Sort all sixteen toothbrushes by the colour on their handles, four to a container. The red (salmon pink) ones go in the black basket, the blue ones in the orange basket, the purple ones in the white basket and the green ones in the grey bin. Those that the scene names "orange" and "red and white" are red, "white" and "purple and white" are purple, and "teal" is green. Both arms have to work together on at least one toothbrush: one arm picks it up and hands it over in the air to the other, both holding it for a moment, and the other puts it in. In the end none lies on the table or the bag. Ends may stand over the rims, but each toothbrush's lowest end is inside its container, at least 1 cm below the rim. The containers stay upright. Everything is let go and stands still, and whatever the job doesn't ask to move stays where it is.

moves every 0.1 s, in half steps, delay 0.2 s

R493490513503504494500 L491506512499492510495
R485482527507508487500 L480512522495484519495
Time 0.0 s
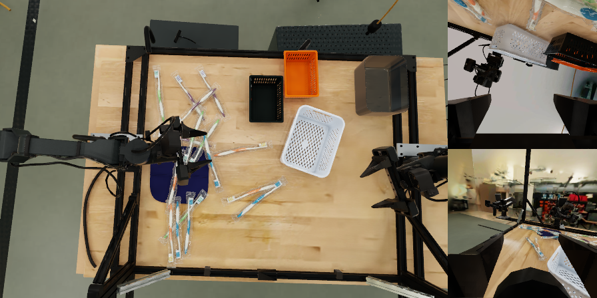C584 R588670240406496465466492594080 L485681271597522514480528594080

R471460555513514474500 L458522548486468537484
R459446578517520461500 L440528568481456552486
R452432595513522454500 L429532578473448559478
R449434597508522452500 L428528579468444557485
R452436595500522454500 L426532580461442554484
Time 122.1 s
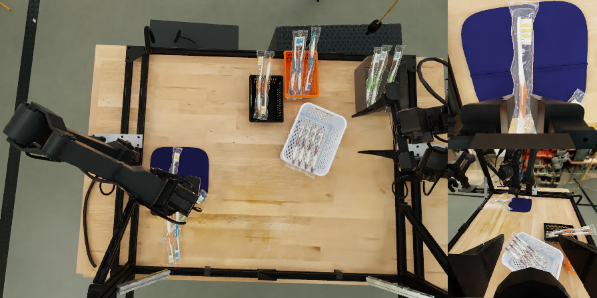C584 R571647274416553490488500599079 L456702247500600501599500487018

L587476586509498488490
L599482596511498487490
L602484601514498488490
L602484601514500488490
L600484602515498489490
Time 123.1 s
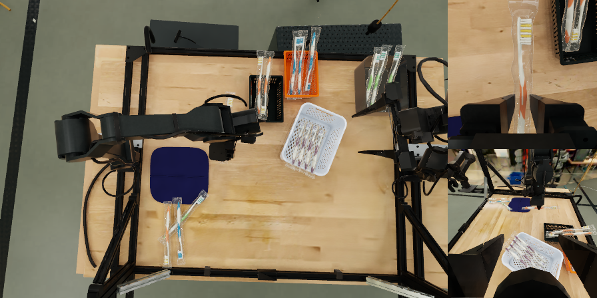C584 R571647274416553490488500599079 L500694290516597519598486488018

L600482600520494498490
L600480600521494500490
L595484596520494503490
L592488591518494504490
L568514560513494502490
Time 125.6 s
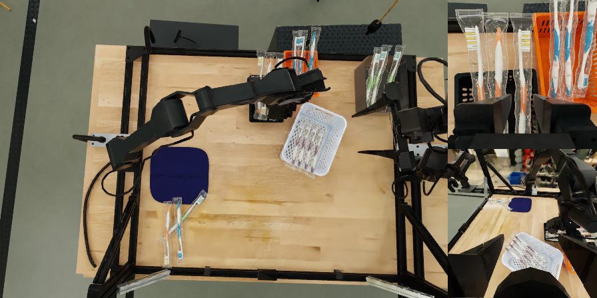C584 R571647274416553490488500599079 L538700323513589543599490491027

L446488407486502492500
L435506392482502492500
L433512388480502493500
L430514383481500495506
L428514384482500496506
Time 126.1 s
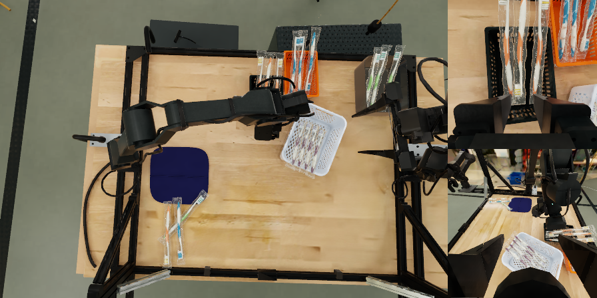C584 R571647274416553490488500599079 L526693303518592534598483492027

L428512384481500499506
L428514387481500499500
L429512386482498501500
L428512384483498503500
L428512384484498504500
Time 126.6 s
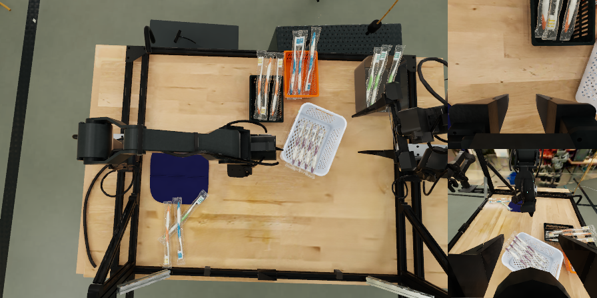C584 R571647274416553490488500599079 L508696275520596520598480496034

L427512385483498507500
L427512385484498509500
L427512385486498508500
L425510386489496509500
L425508386490496510500
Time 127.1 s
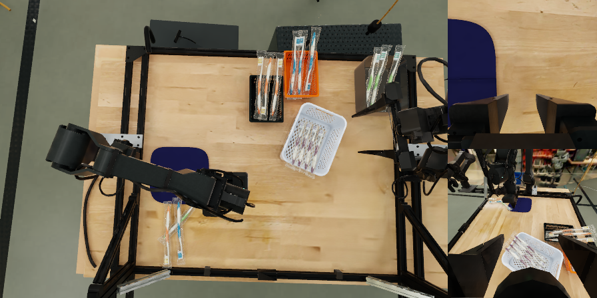C584 R571647274416553490488500599079 L490698246515598509599484500034

L425508386491496512500
L425510386492496514500
L429512389493496513500
L428512391495494512500
L444520412497496511500
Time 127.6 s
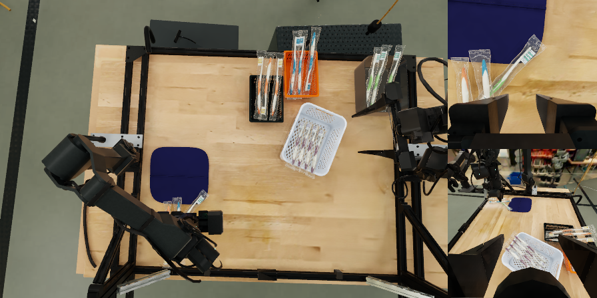C584 R571647274416553490488500599079 L471700218506600502600493505034

L456528433498498508500
L479530466
L491524484
L499514498
L498506501
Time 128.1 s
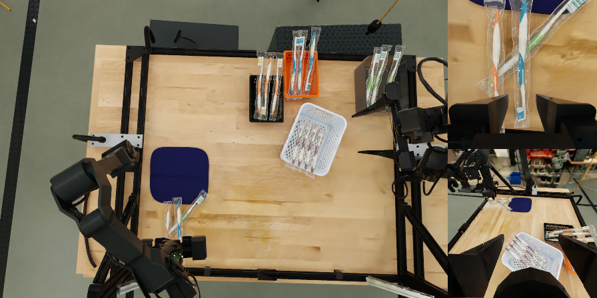C584 R571647274416553490488500599079 L460706201500600501600500507034

hold
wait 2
L500512500
L500524500
L500540500
L502548499
